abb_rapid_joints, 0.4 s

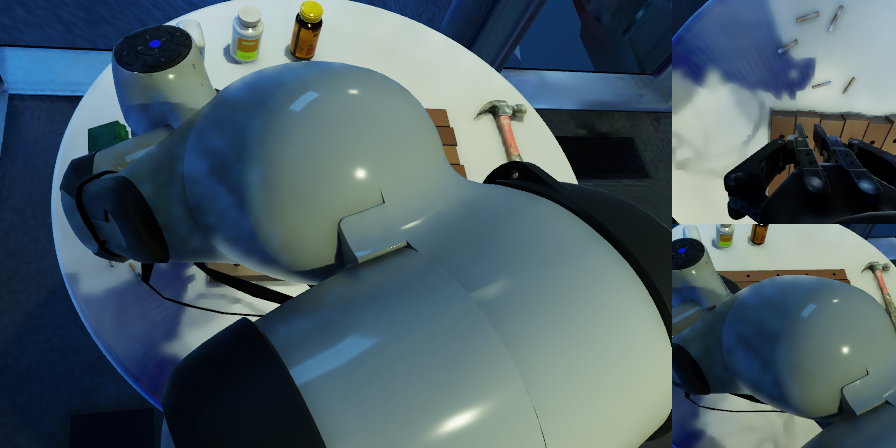R joints 32 22 -9 -124 -6 142 112, 521 190 89, 3 -15 -99, 99 12 1, 18. Camera 105 192 850, 48 -22 -85, -6 -98 21
MoveAbsJ [31.8,21.7,-8.9,-124.4,-5.7,142.3,112.0], vmax, fine, tool0;
g_MoveTo 17.9;

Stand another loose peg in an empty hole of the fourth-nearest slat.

MoveAbsJ [17.2,20.1,3.3,-127.1,24.6,147.4,88.3], vmax, fine, tool0;
